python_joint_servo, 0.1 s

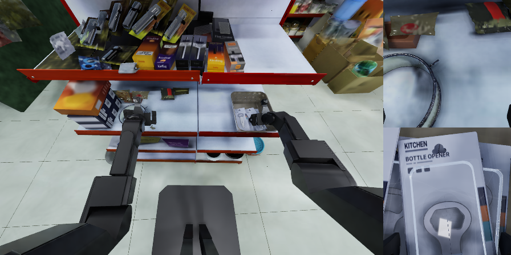R joints -25 21 2 -44 -13 22 38, 638 -368 26, 53 8 -85, 15 -99 1, 78. L joints 5 -9 1 86 1 1 -34, 602 284 139, 83 11 -54, 4 -99 -14, 99. Torso joints 14. Base. Camera 216 26 656, 50 1 -87, 1 -100 -1
right.servo_j([-0.441, 0.365, 0.037, -0.769, -0.225, 0.377, 0.659])
right.gripper.move(0.078)
left.servo_j([0.085, -0.160, 0.012, 1.506, 0.017, 0.019, -0.601])
left.gripper.move(0.099)
torso.move(0.014)
base.move(0.000, 0.000, 0.000)

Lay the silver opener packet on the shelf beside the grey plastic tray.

right.servo_j([-0.441, 0.364, 0.040, -0.762, -0.224, 0.378, 0.662])
right.gripper.move(0.063)
